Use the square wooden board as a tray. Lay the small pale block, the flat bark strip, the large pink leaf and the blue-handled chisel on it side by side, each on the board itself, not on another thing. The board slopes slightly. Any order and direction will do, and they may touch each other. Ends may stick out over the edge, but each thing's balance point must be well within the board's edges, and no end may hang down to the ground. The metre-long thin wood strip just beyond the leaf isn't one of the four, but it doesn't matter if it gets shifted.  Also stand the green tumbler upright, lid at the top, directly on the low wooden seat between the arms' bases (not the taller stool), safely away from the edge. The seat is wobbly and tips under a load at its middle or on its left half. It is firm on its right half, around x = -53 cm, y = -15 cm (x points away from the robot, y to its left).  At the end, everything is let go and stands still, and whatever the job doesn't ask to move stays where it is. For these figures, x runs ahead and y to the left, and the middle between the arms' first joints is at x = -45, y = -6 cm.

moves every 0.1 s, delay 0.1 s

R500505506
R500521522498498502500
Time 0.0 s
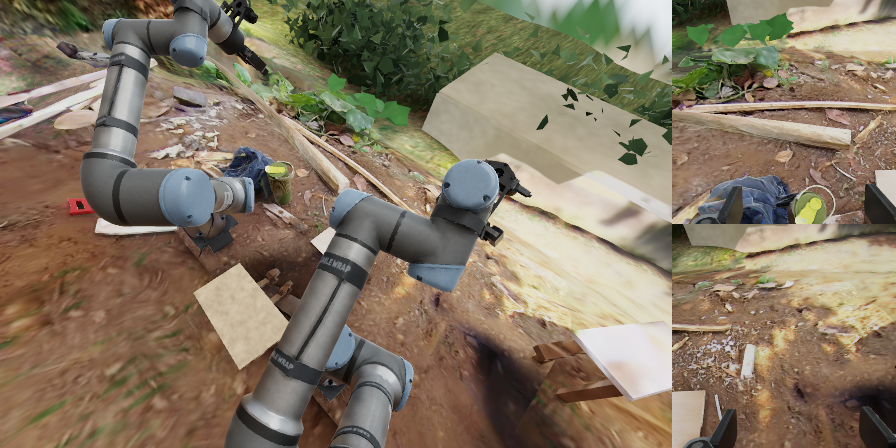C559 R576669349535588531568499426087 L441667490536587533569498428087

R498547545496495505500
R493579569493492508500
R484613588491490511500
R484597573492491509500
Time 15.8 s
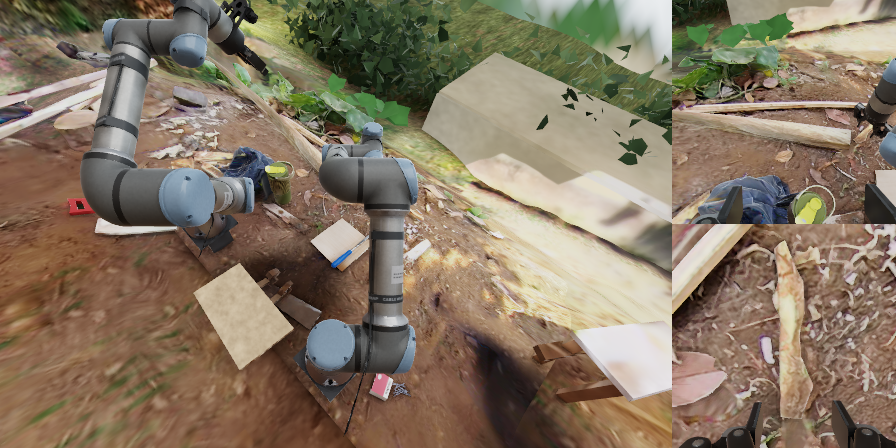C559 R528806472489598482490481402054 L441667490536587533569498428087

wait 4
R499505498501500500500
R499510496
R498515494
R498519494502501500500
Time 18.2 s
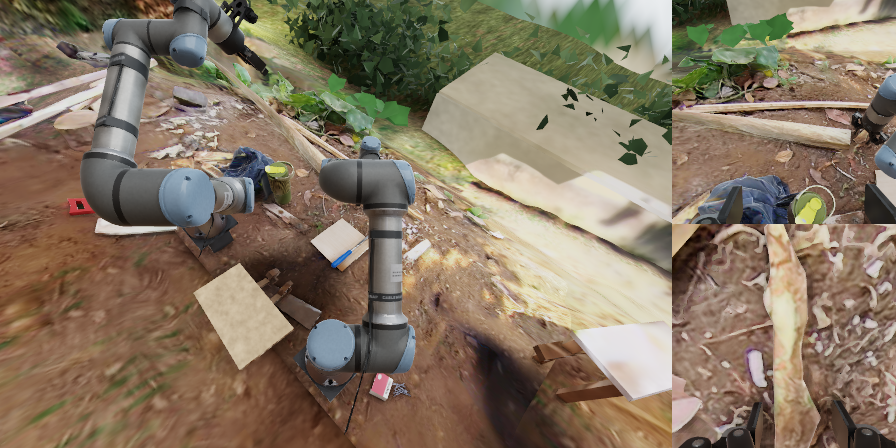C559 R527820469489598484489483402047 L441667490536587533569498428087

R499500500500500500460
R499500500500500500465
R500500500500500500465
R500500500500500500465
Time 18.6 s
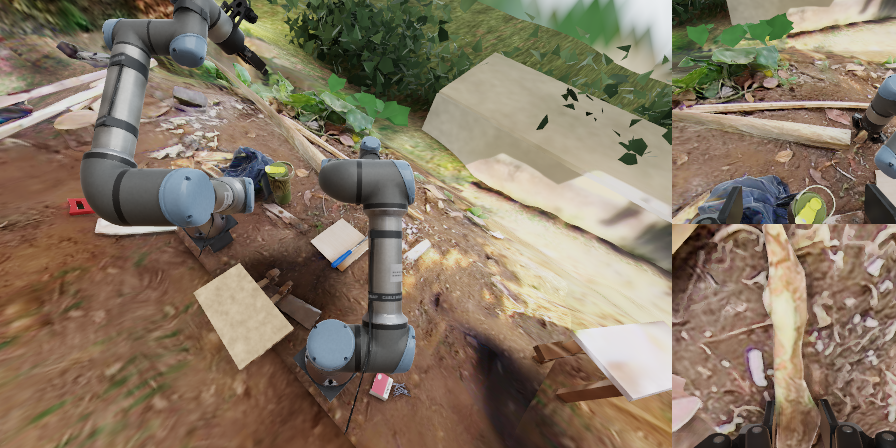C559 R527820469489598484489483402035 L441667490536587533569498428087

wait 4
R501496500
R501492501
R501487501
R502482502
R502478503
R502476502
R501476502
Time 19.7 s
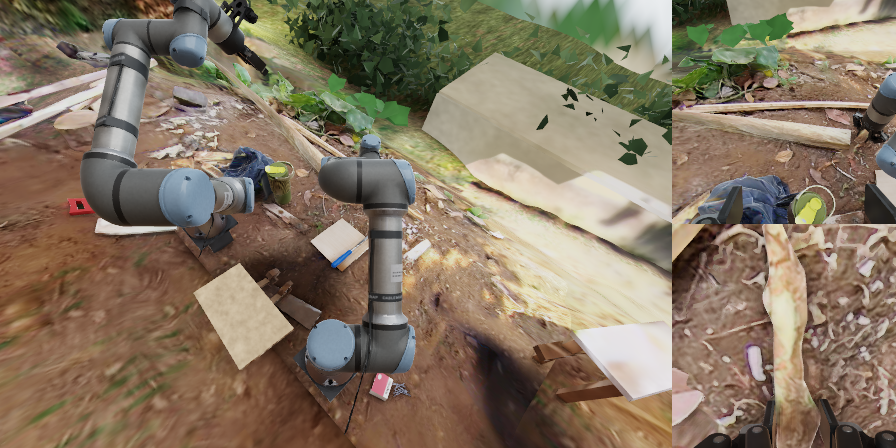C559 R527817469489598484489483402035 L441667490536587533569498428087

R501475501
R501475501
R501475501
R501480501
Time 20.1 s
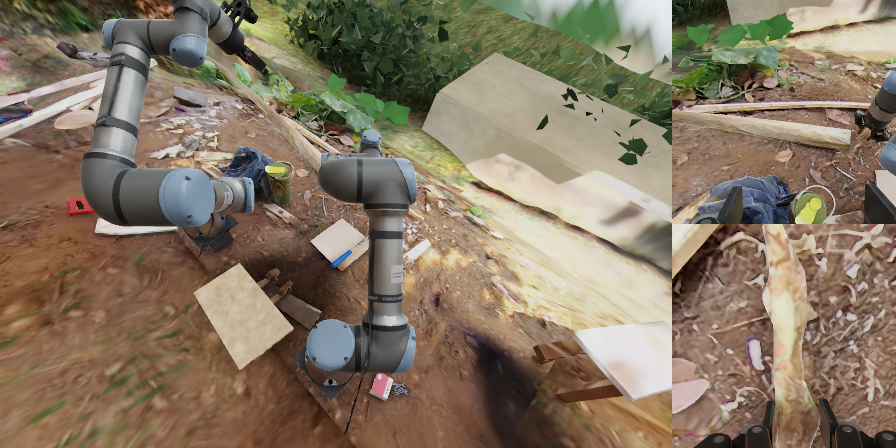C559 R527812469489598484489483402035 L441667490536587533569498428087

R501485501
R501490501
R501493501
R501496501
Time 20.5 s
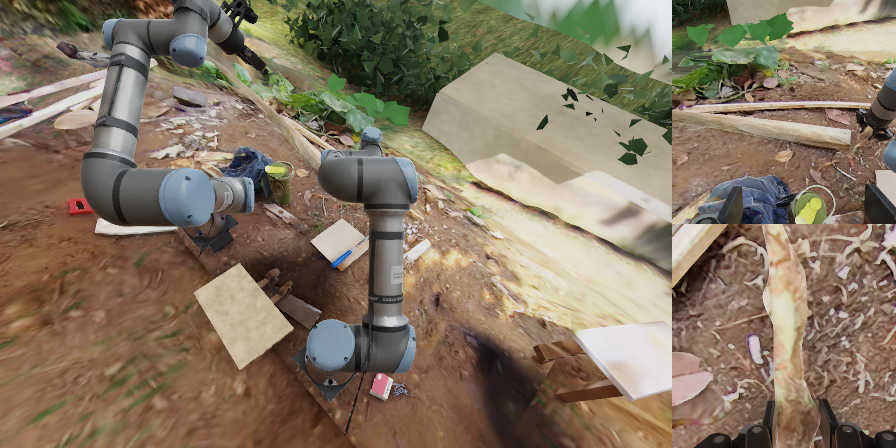C559 R527808469489598484489483402035 L441667490536587533569498428087

R501498501
hold
hold
hold
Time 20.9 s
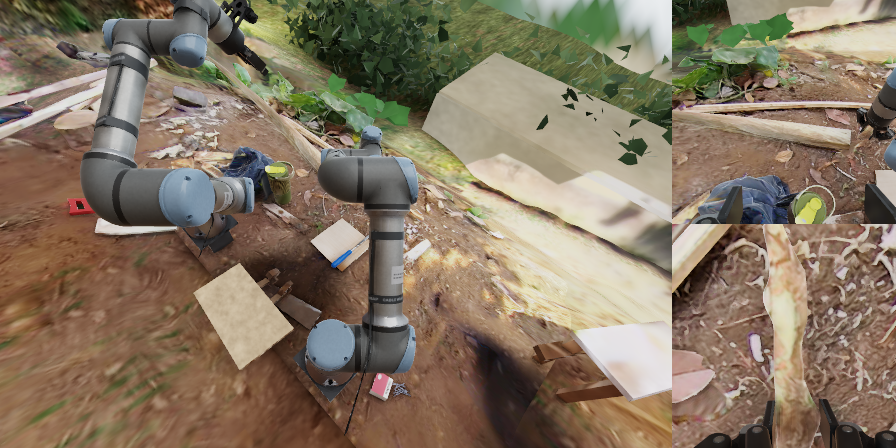C559 R527807469489598484489483402035 L441667490536587533569498428087

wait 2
R498501499500501500490
R491501495500504499490
R480501488500508498490
R467500478500513496490
R455498470500518495490
R446497460501523494490
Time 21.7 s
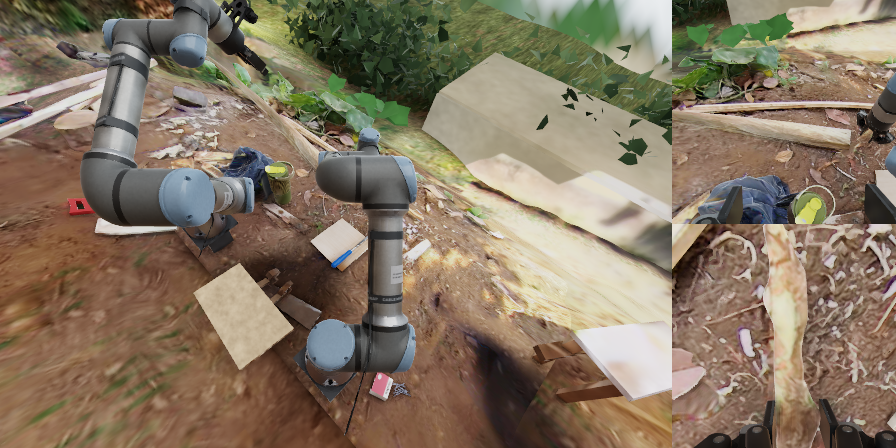C559 R523808467489598485483483403035 L441667490536587533569498428087

R440496450501526494490
R438495442502529494490
R438493435502531494490
R442492430503531494490
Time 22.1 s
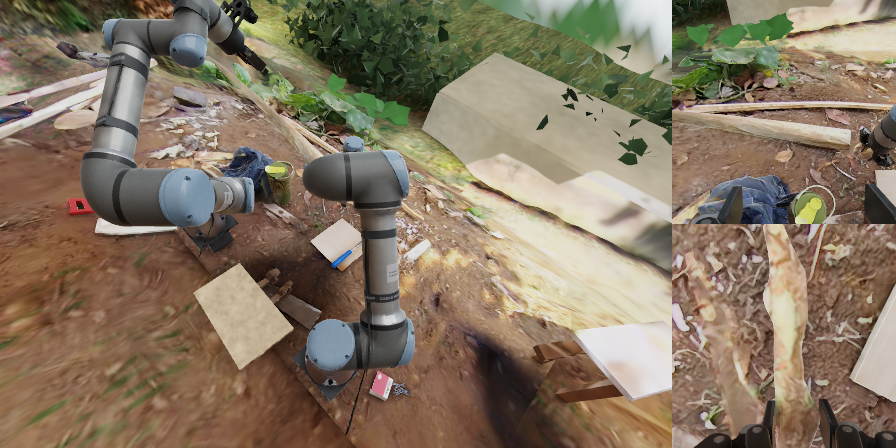C559 R510807456492599488462485409035 L441667490536587533569498428087

R447492429503531495490
R454492430503529496490
R462492436502526497490
R470493445502521498490
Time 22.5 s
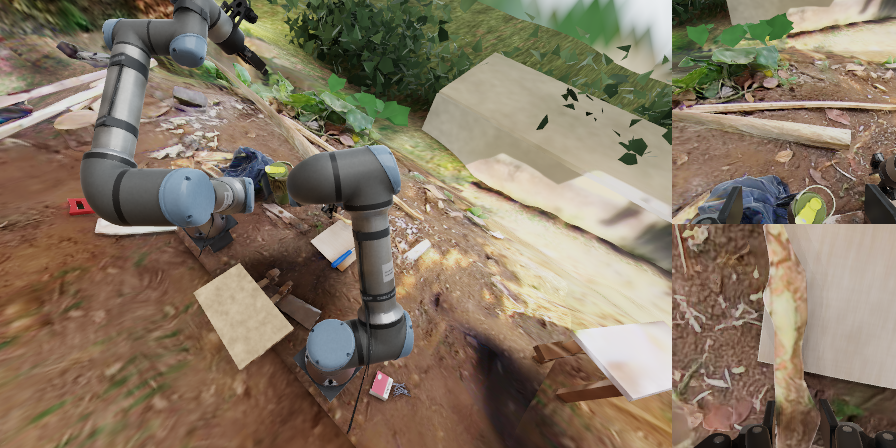C559 R497805440494599492440490421035 L441667490536587533569498428087

R479494459501516498490
R487496473501510499490
R492497484501506499490
R496498491
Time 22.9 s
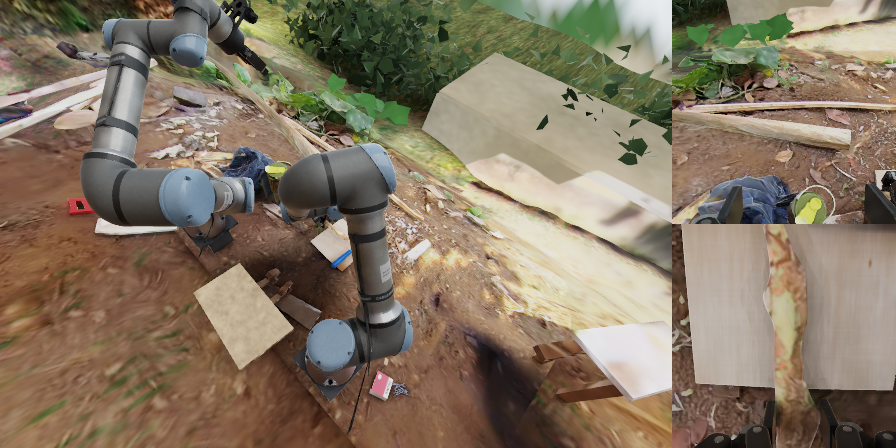C559 R491804429494600494428492431035 L441667490536587533569498428087

R497499495
R498499497
R499499499
R499499499
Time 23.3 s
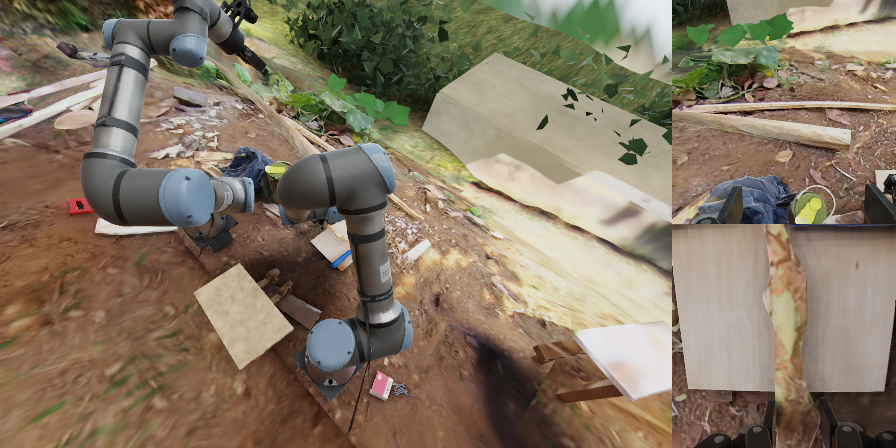C559 R490804428494600495427492432035 L441667490536587533569498428087

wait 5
R501506501
R501511502
R501516501
R501520501
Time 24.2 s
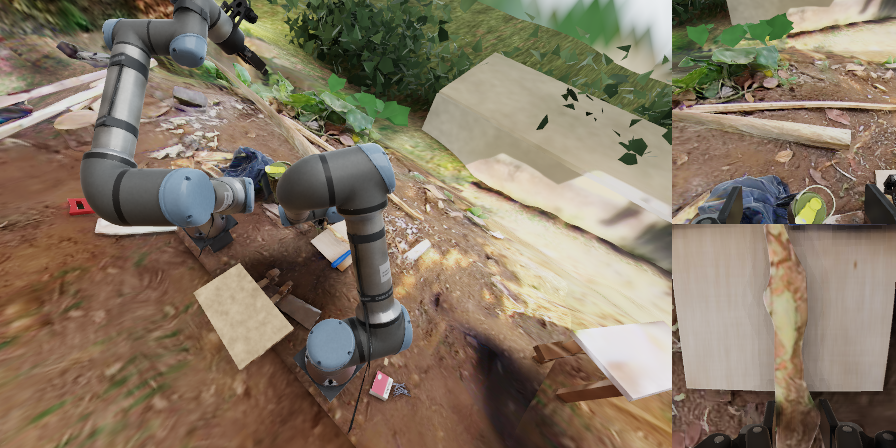C559 R490804428494600495427493432035 L441667490536587533569498428087

R501519500
R501518499
R501516499
R501514499
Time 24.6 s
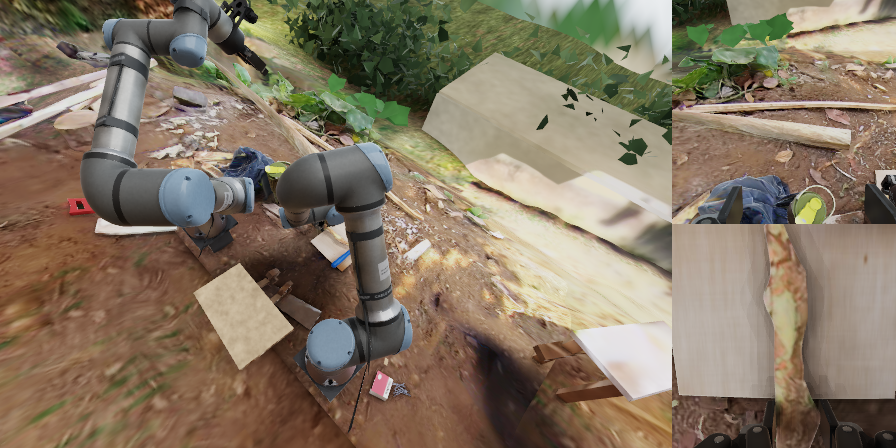C559 R490808428494600495427493432035 L441667490536587533569498428087

R501510499
R500507499
R500504500500500500514
R500503500500500500511
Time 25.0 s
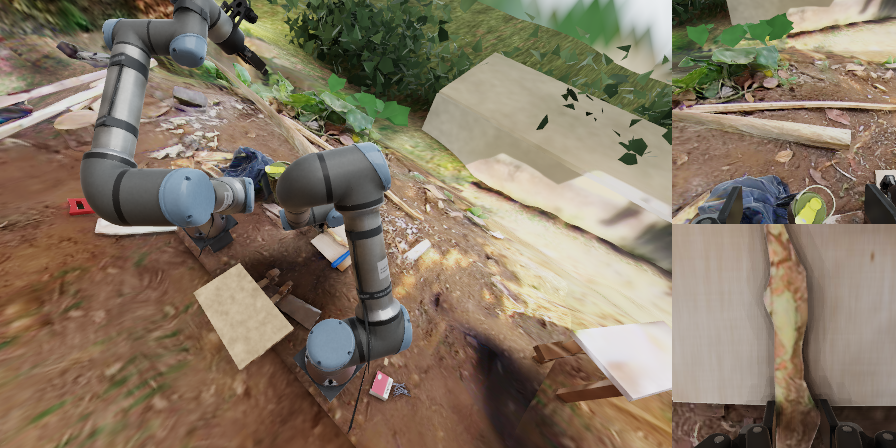C559 R490811428494600495427493432035 L441667490536587533569498428087

R500502500500500500511
R501502500500500500511
R501502500500500500509
hold
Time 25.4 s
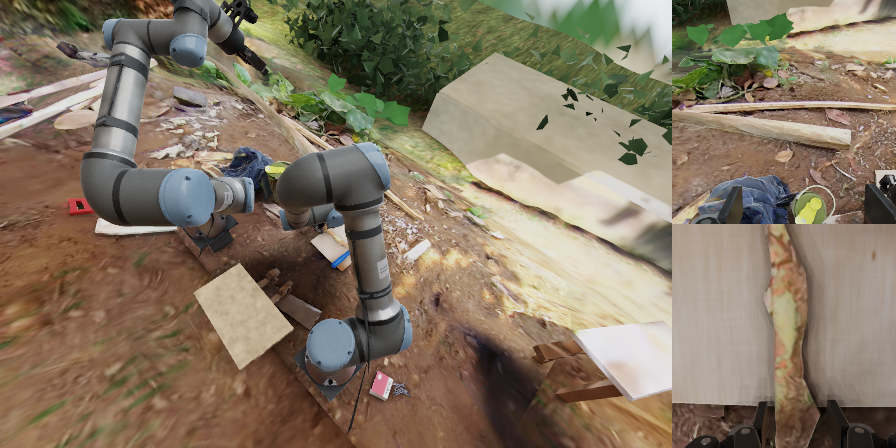C559 R490811428494600495427493432046 L441667490536587533569498428087

hold
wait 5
R500494500
R500488501
R500483501
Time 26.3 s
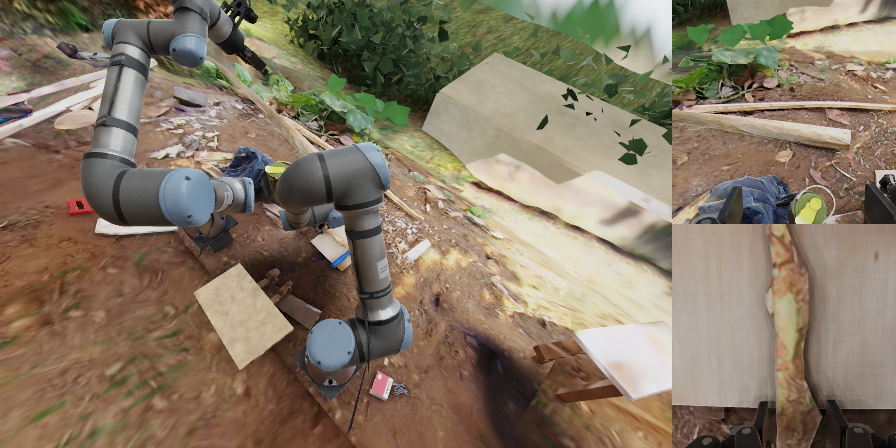C559 R490811428494600495427493432046 L441667490536587533569498428087

R500479502
R501477502500500500520
R501476502500500500520
R501476502500500500520
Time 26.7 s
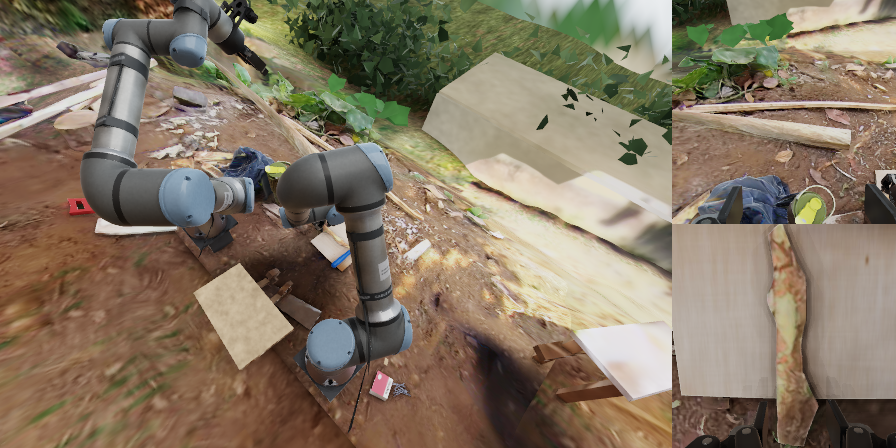C559 R490807428494600495427492432046 L441667490536587533569498428087

R501475502500500500520
R501481502500500500508
R500486501
R500492501
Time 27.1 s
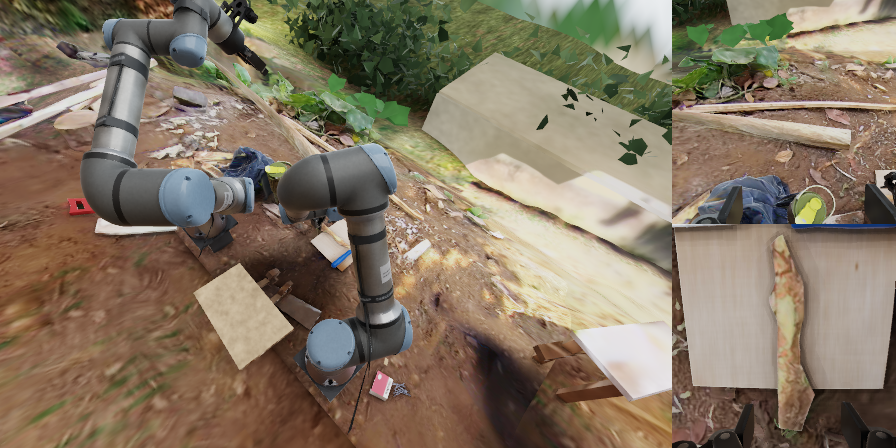C559 R491802428494600495427492432066 L441667490536587533569498428087

R500495501
R500497501
R500498501
hold
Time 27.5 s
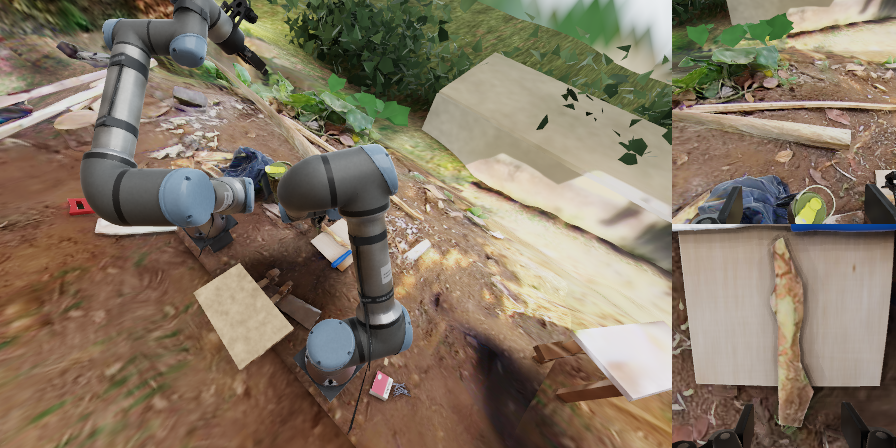C559 R491801428495600495427492432066 L441667490536587533569498428087

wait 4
R505500500500502500500
R519500501499509500500
R540500503499520500500
R566500503498533499500
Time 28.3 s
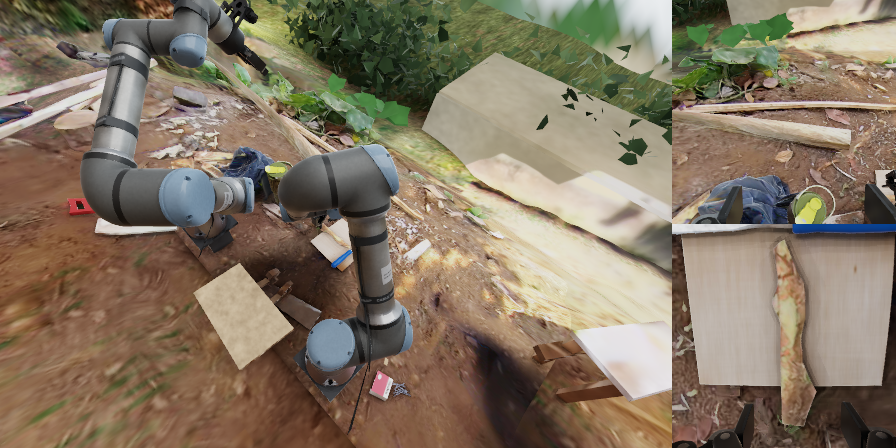C559 R492800429494600495426492434066 L441667490536587533569498428087

R591500501497545499500
R614500495496556498500
R632500487495565498500
R606501486496552498500
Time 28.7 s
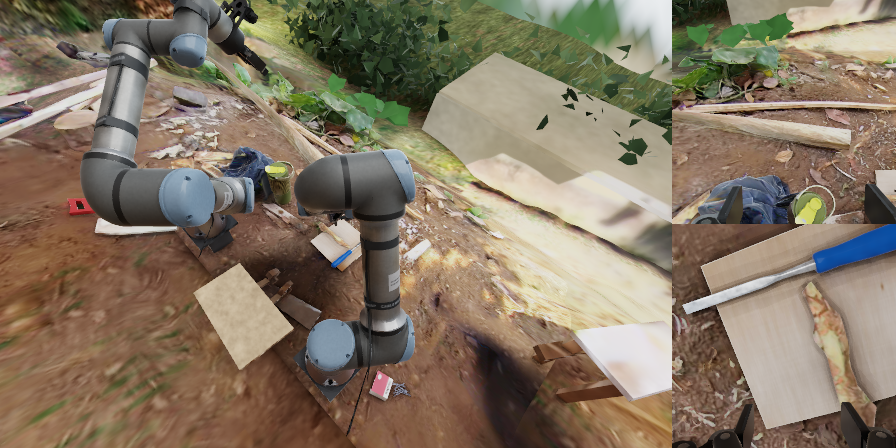C559 R512799429494600495408492463066 L441667490536587533569498428087

R614501478495556498500
R620501469495560498500
R630500459494566498500
R603501464495553499500
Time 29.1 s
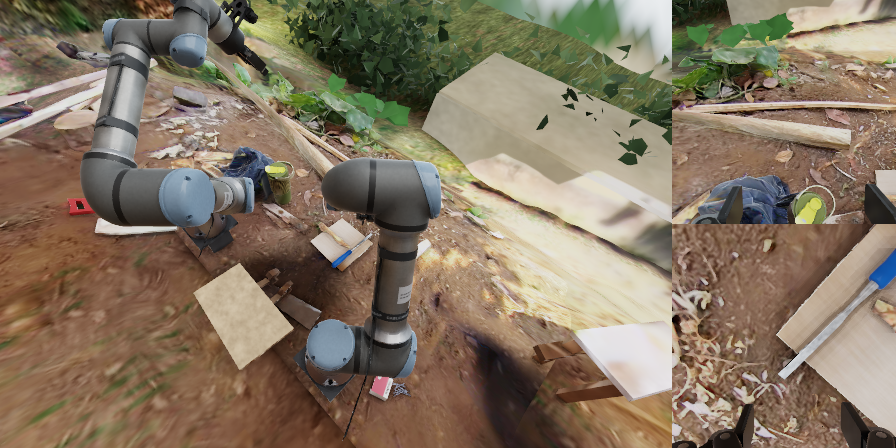C559 R540799425493600495401493511066 L441667490536587533569498428087

R602501457495553499500
R596501453496551499500
R592501450496550499500
R582501452496545499500
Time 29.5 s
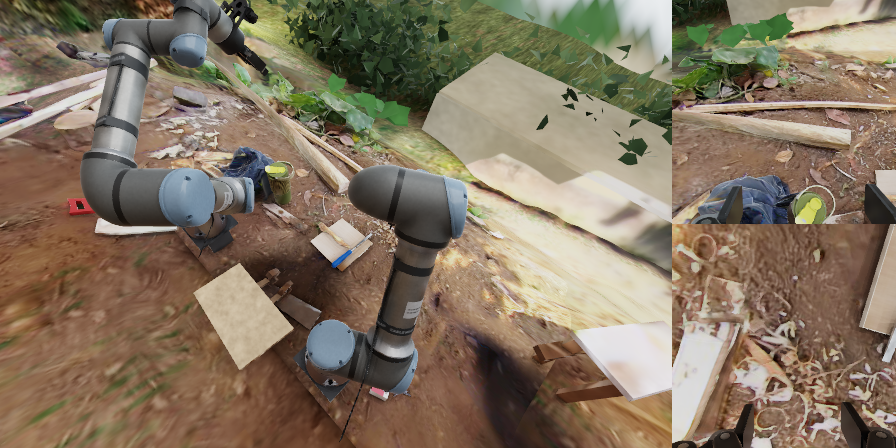C559 R566799415492600495416496554066 L441667490536587533569498428087

R563501461497535500500
R541501473498523500500
R524502483498514500500
R511502491499507500500
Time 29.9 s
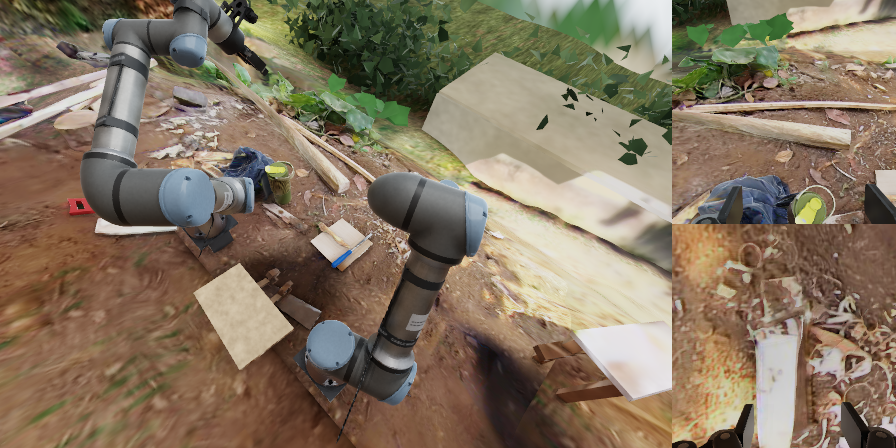C559 R583798405491599495437498578066 L441667490536587533569498428087

R505502495499504500500
R502502497
R501502498
R500502499
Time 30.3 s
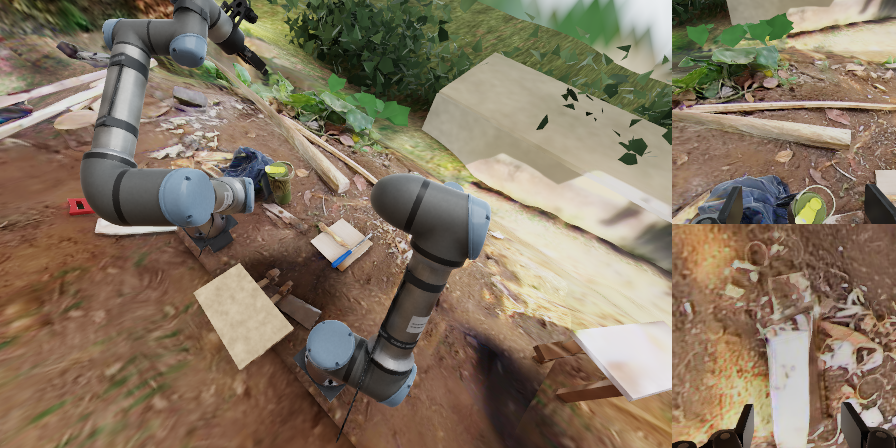C559 R585798404490599495441498580066 L441667490536587533569498428087

hold
hold
hold
hold
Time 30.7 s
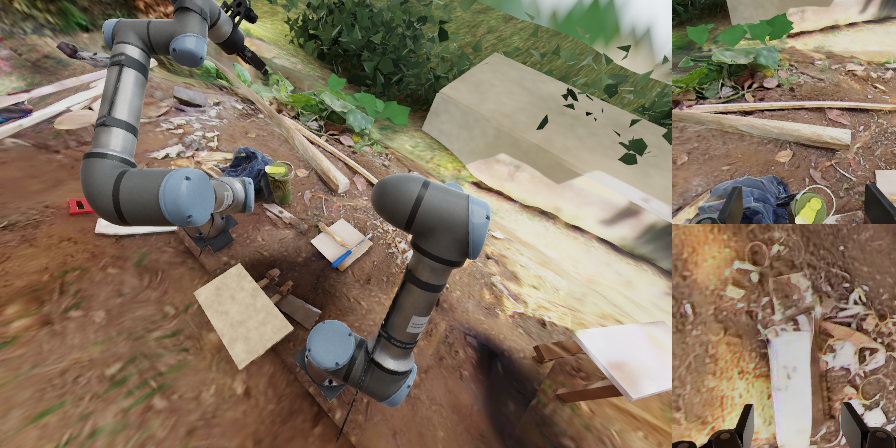C559 R585799403490599495441499581066 L441667490536587533569498428087

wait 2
R498505499
R497510498499499499500
R496515497
R496519496
R496521497
R496523497
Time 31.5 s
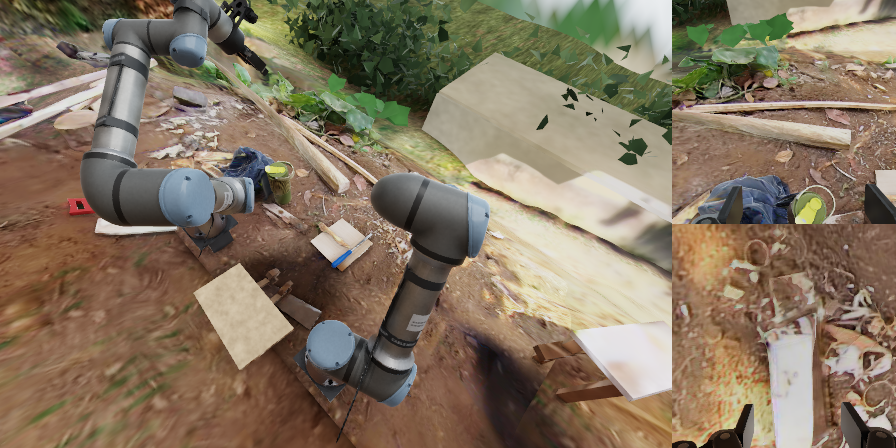C559 R584802403491599494441499580066 L441667490536587533569498428087

R497523498
R497522498
R498520498
R498518498
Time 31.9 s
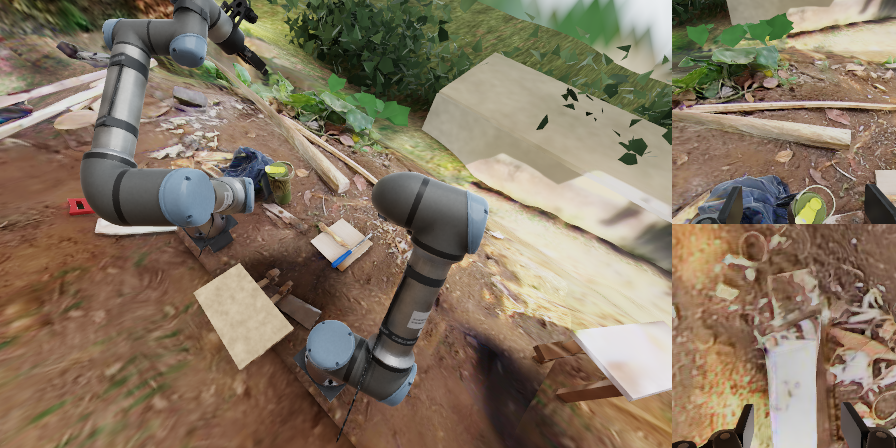C559 R584807403491599494440500580066 L441667490536587533569498428087

R498515498
R498513499
R499509499
R499506499
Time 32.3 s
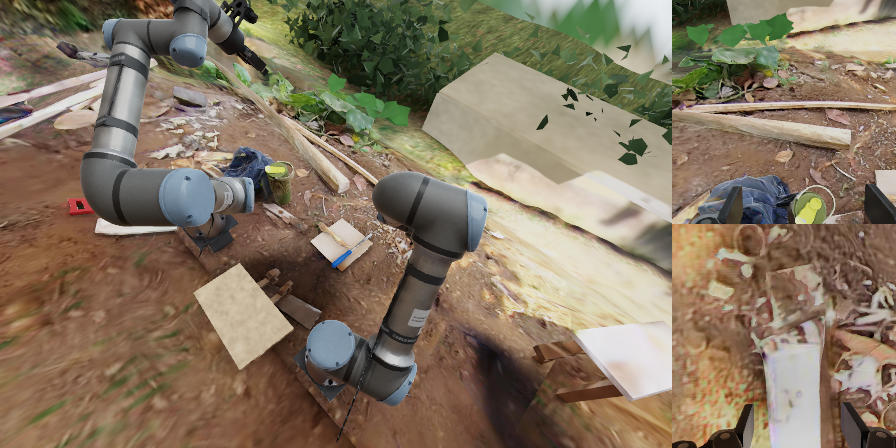C559 R583811402491599494440500580066 L441667490536587533569498428087

R500503499500500499460
R500502500500500499460
R500501500500500499460
hold
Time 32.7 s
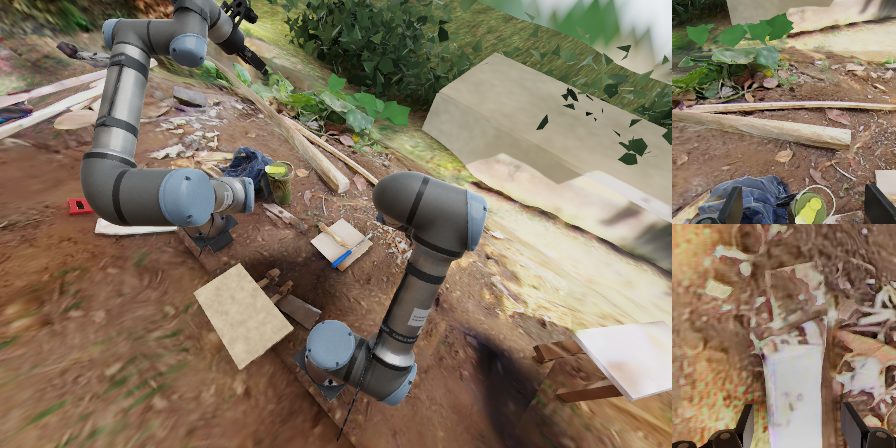C559 R583812402492599494440500580059 L441667490536587533569498428087

R499501499500500500460
R499500499500500500460
R499500499500500500460
R499500499499500500460
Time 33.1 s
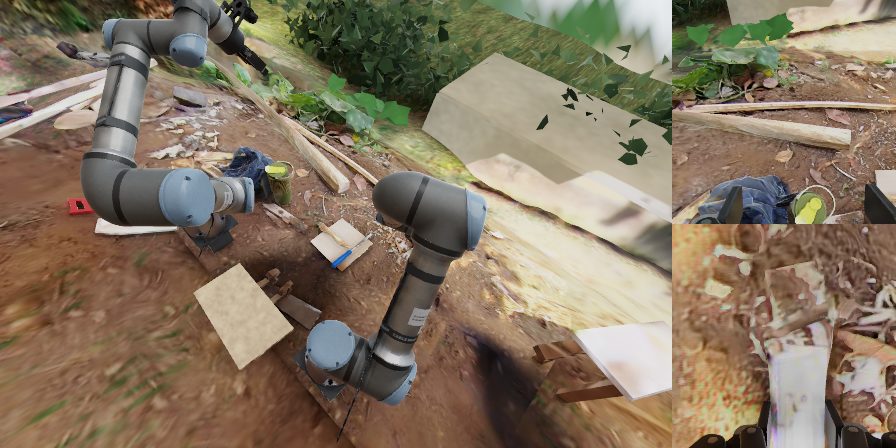C559 R583812402492600494440500580041 L441667490536587533569498428087

hold
hold
hold
hold
R500496500
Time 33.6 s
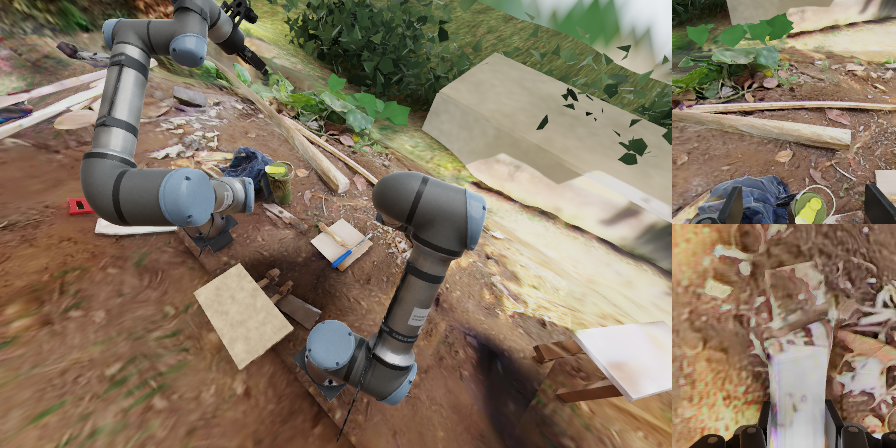C559 R583812402493600493440501580041 L441667490536587533569498428087

R500492500
R500487500
R501483501
R501479502
R501477501
